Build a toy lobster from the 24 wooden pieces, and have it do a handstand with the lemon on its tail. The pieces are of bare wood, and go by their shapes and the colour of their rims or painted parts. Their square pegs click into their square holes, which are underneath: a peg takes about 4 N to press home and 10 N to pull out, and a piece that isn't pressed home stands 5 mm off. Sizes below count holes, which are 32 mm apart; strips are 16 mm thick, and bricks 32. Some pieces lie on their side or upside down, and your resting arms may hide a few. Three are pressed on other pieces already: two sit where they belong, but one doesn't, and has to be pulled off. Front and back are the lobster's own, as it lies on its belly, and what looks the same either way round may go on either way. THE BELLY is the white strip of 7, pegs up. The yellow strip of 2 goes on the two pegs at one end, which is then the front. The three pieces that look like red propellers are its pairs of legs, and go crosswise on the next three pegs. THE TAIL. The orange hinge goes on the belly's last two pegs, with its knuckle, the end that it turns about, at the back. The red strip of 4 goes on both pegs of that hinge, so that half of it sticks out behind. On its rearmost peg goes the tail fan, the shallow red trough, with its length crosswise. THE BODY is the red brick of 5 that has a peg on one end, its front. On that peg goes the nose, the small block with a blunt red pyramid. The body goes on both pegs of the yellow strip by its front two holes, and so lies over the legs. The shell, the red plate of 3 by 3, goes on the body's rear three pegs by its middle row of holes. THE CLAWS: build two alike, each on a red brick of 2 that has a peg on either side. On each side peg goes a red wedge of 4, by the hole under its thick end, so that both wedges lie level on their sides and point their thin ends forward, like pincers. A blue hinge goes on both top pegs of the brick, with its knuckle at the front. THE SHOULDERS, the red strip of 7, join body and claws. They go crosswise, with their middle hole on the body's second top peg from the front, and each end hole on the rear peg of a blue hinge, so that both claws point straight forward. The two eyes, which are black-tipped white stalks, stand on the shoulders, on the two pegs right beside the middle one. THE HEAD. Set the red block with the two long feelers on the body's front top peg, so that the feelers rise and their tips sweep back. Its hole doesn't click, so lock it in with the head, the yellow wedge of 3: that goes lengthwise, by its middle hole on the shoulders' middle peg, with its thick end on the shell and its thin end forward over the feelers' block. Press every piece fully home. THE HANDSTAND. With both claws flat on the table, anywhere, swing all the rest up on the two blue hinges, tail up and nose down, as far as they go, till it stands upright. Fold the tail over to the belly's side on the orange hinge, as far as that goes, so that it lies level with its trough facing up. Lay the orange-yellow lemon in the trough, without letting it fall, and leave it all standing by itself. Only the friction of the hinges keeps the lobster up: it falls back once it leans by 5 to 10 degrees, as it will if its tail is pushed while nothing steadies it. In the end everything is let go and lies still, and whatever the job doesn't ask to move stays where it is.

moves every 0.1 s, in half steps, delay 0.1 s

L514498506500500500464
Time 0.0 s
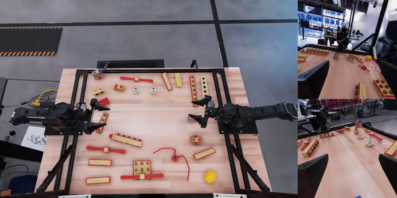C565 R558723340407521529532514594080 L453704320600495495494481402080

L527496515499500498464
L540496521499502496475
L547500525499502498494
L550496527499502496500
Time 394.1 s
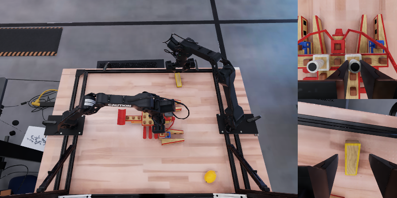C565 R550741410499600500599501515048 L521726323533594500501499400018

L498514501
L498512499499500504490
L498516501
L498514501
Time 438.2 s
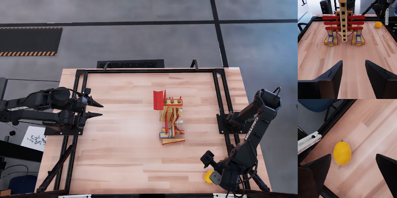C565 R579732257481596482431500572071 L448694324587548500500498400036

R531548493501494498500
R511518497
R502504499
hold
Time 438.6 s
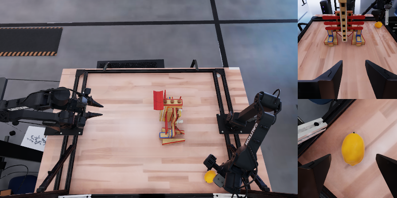C565 R584741256483597481428500569071 L448694324587548500500498400036

hold
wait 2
R499508496
R499518496
R497520497
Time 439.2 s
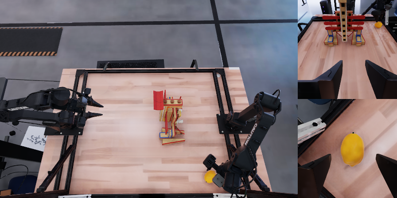C565 R584742256483597482428500569071 L448694324587548500500498400036

R497516497
R497514497
R498514499498498501500
R498514499
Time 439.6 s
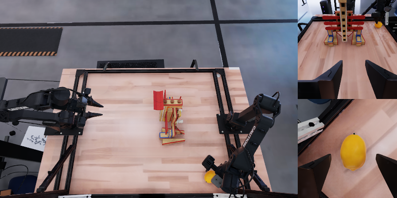C565 R583745255483597481428500569071 L448694324587548500500498400036

R497512497
R499510496
R498508499
R499510498
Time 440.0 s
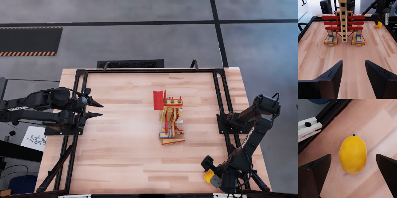C565 R583747255482597481427501569071 L448694324587548500500498400036

R499510498
R498510499
R498508499
R499508498
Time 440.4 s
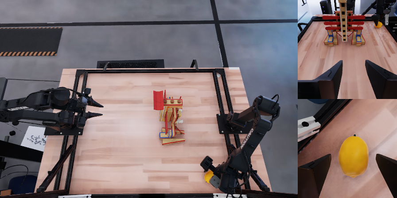C565 R582749255482597481427501569071 L448694324587548500500498400036

R498510499
R498510499
R499510498
R499506498
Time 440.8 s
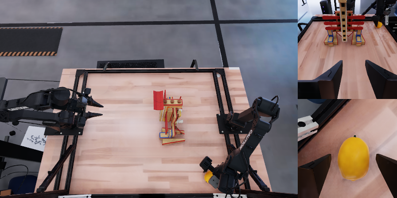C565 R582751255482597481427501569071 L448694324587548500500498400036

hold
hold
R499498498500500500460
R499498498500500500460
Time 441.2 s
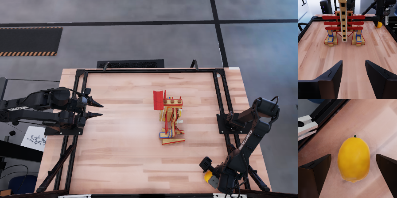C565 R582752254482597481427501569065 L448694324587548500500498400036

R499500498500500500460
R498500501500500500460
R498500501500500500460
R501500502500500500460
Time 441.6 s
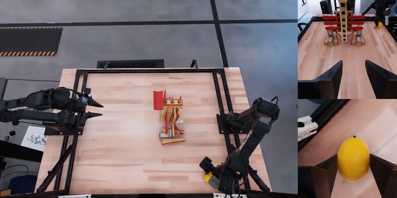C565 R582751254483597481427501569046 L448694324587548500500498400036

hold
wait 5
R499470502500502500490
R495438506500504500490
R487414512496512501490
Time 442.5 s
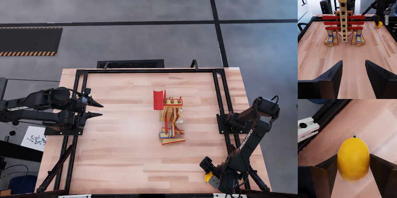C565 R582748255483597481427501569046 L448694324587548500500498400036

R481410520492518502490
R470406532489528503490
R462406541489534503490
R460406546487538504490
